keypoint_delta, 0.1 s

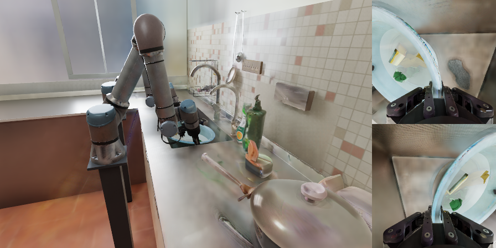R 65 564 1037, 19 91 38, -21 -34 92, 24. L -26 569 1348, 35 91 -22, -31 33 89, 24. Camera 701, 0 38 92, 100 0 0

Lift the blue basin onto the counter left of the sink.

R505489502482495519493512474 L505488501496496475482512518
